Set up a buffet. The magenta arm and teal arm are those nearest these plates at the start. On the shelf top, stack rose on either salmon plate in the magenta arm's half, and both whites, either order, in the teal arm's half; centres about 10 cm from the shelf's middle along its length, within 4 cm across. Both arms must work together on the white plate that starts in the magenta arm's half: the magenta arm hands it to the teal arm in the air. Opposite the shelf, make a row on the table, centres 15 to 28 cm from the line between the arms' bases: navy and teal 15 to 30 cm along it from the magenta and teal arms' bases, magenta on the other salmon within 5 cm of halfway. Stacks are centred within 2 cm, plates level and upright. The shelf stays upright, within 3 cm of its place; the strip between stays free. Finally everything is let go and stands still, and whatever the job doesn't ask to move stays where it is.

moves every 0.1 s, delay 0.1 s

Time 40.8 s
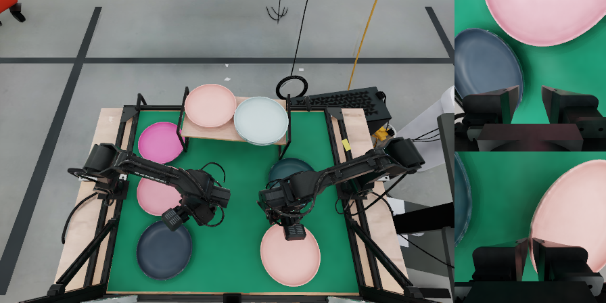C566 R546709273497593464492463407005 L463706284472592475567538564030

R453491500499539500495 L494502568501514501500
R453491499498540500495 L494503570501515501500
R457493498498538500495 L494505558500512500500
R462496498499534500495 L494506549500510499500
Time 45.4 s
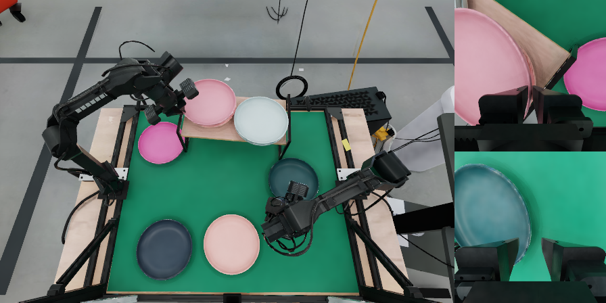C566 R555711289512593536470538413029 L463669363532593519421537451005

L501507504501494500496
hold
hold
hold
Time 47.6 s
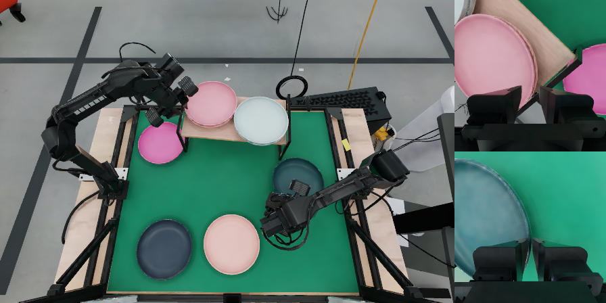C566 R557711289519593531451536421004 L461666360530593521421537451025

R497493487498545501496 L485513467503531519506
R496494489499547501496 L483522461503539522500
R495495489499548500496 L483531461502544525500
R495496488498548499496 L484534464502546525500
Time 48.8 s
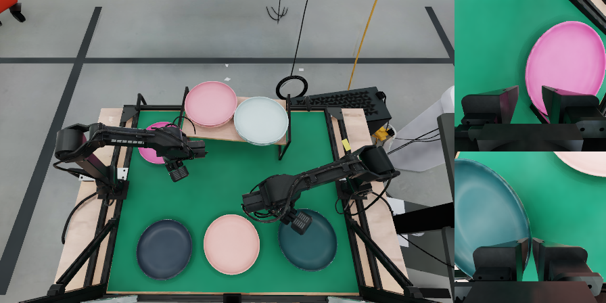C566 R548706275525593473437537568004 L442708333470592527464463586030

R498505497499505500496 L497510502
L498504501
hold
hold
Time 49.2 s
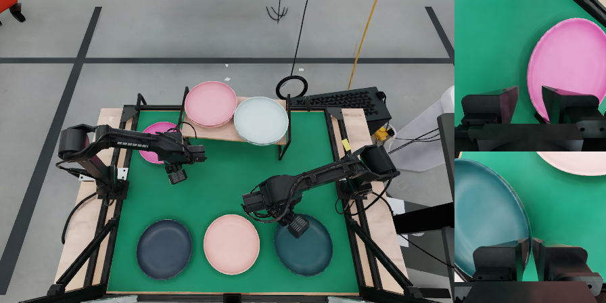C566 R548708274524593472439537570004 L441710333469591527464462585030

hold
R500505500 L498506501
R499511502 L496511503
R498518502501500500496 L495516505
R498522501 L494520506
R499520500 L494517504500500500489
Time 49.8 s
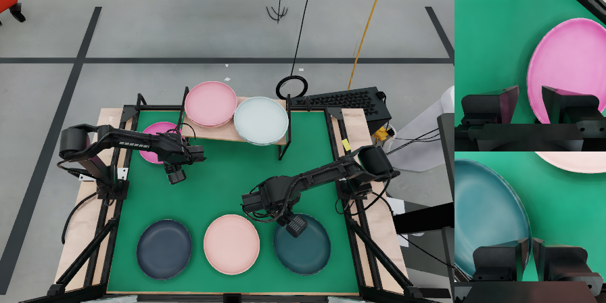C566 R547714275524593472439537570004 L439716335469591527464462586030

R500516500 L496512504500500499489
R500511500 L498506502500500500474
R500508500501500500496 L499502500500500500480
R500504500501499500518 L500500500500500500491
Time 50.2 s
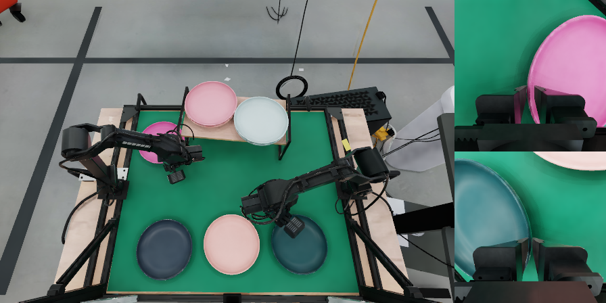C566 R547719275524593472439537570005 L438719336470591527464463586005

R500501500500500500518
R500501500500500500515 L499494499500499500500
L500487498500498500500
R498493502 L498483488501490499497
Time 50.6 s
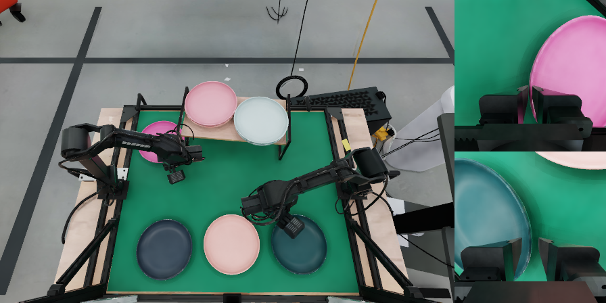C566 R547719275524593473439537570021 L438717336469591527464463585004

R496486505 L496481478501482498497
R495473508 L499485460501481498497
R496465511 L503489446501484499497
R510462512500500500518 L509491438497507499497
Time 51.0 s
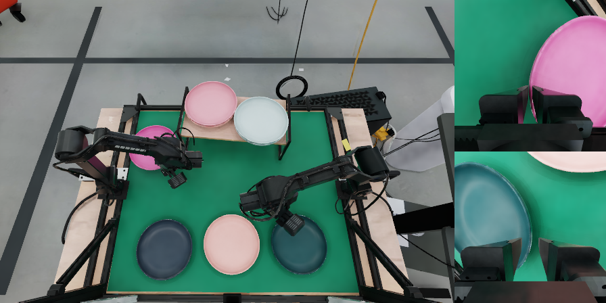C566 R546710278525593473439537570021 L438711321466591522445462574004

R524464511500500499518 L515490437494527500497
R525474507500500499512 L517491446494543500497
R518483505 L518491454496547499497
R508492503 L520492465499549498497
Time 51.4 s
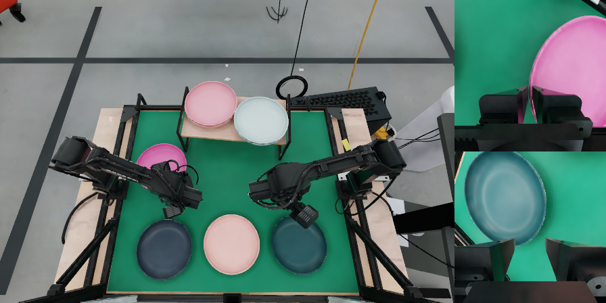C566 R554699281525593472439537570039 L444707300478593529486468594004

R502498501 L524492471500550497497
L527492477502549498497
L529492479503549498497
L529492480503549499497
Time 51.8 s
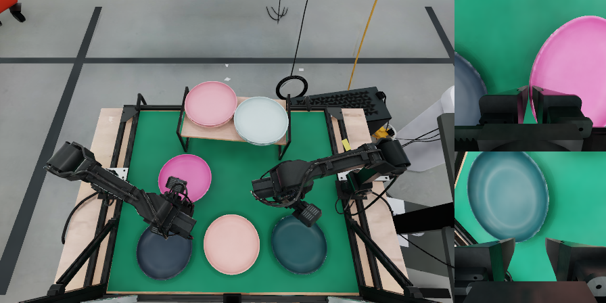C566 R554698281525593472439537570039 L454704290503593536549467581004

L530491479502549500497
L530490480502547500497
L530490481502546500497
L529491482502545500497
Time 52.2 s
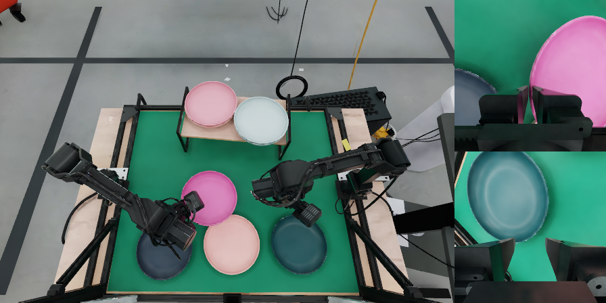C566 R554698281525593473439537570039 L466701282525593527589467532004

L530491482502544500497
L529492481501544499497
L530492481500544498497
L526495484500540497497
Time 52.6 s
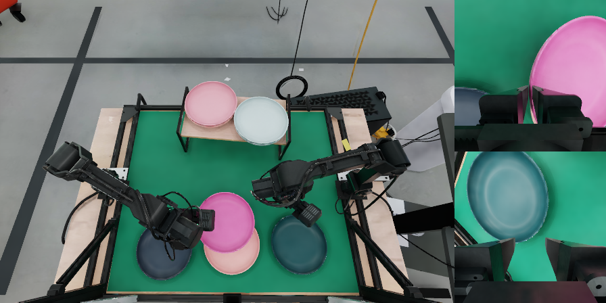C566 R554698281525593473439537570039 L478698274536593508591467475004

L523496484500536496497
L516501489500524497497
L510505493499515498497
L504504498499506499497
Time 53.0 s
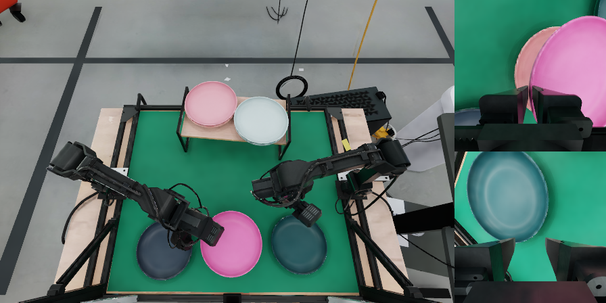C566 R554698281525593473439537570039 L485699270539592492575463445004

L501502499
hold
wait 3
L501507502
L502514503
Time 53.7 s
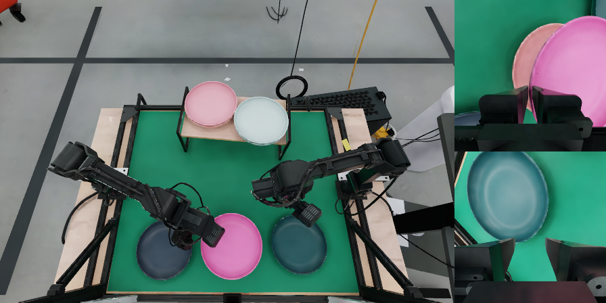C566 R554698281525593473439537570039 L485700269539591491573463443004

L503523503
L503528502
L502526502
L501520500
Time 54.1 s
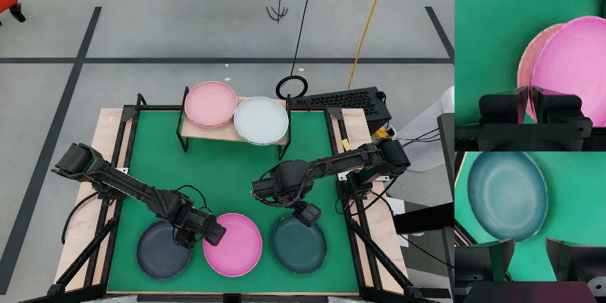C566 R554698281525593473439537570039 L486710271539592491574463444004

L500513499
L500510499
L500505500500500500519
L500502500500500500519
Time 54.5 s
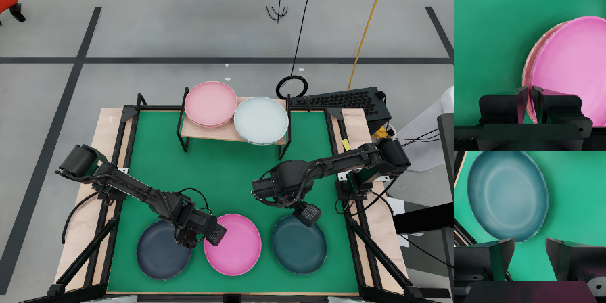C566 R554698281525593473439537570039 L486714271539591491574463444007

L500500499500500500515
hold
L497495500
L494490501
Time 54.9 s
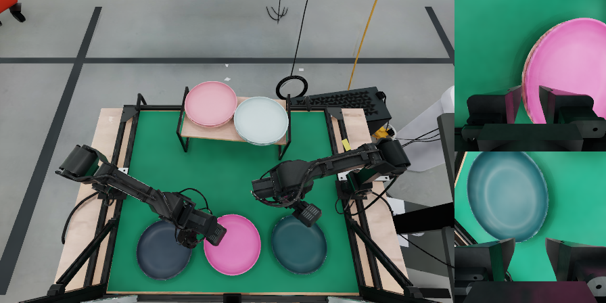C566 R554698281525593473439537570039 L486713271540591491574463444022

L489478503
L484469504
L477468508500500500518
L471474510500500501518
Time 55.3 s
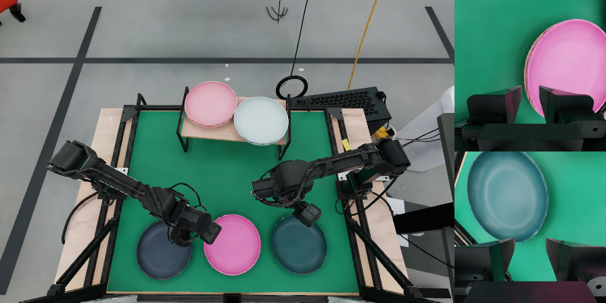C566 R554698281525593473439537570039 L480702272540591491573462444029

L459481516500500501511
L450484520501500501500
L451489520
L458490517
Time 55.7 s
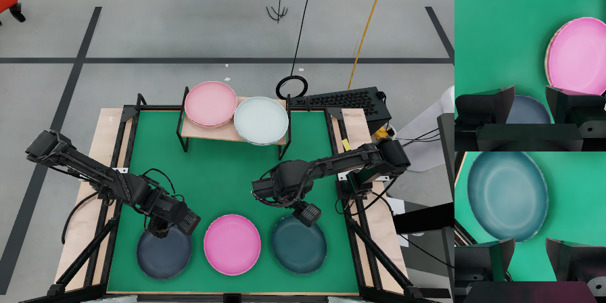C566 R554698281525593473439537570039 L463695279539592491574464443040

L471494512
L482496508
L492498503
L498499501
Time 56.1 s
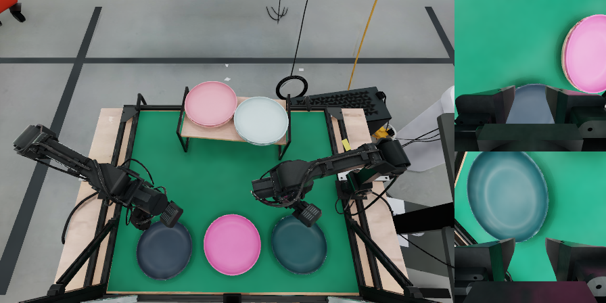C566 R554698281525593473439537570039 L455693283539592491574463443040

hold
hold
hold
hold
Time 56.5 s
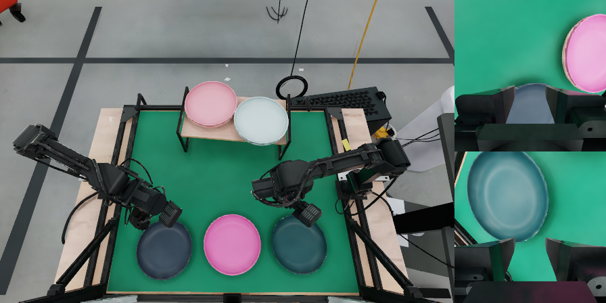C566 R554698281525593473439537570039 L454693282539592491574463443040

hold
hold
hold
hold
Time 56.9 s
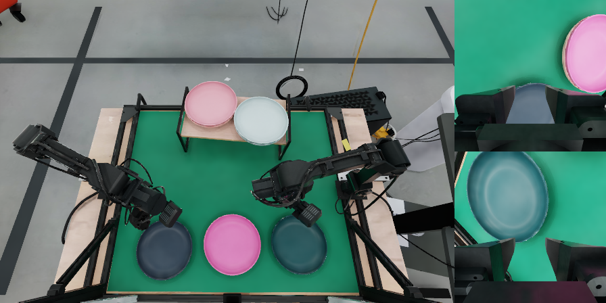C566 R554698281525593473439537570039 L454693283539592492574463443040

hold
hold
hold
hold
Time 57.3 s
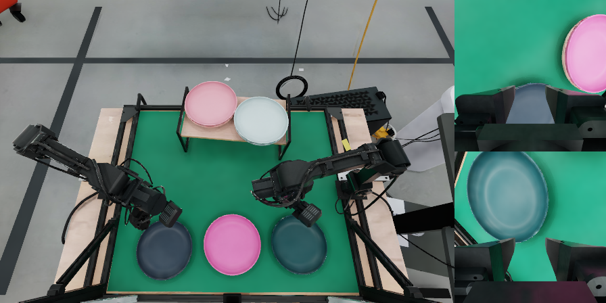C566 R554698281525593473439537570039 L455693283539592492574463443040

done
